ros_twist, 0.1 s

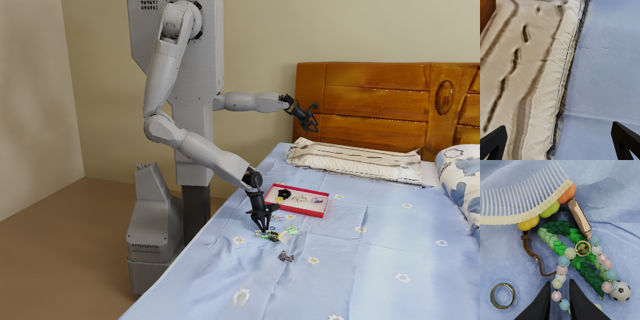R 376 -385 31, 29 -25 -92, -66 -75 0, 16. L 597 287 286, 77 7 -63, -3 -99 -15, 89. Base. Camera 464 -1918 893, -12 93 -34, 99 12 0

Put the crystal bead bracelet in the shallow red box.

right_twist: {linear: {x: 0.004, y: 0.000, z: 0.001}, angular: {x: 0.00, y: -0.02, z: -0.01}}
right_gripper: {position: 0.008}
left_twist: {linear: {x: 0.000, y: 0.000, z: 0.000}, angular: {x: 0.00, y: 0.00, z: 0.00}}
left_gripper: {position: 0.089}
cmd_vel: {linear: {x: 0.000, y: 0.000}, angular: {z: 0.00}}
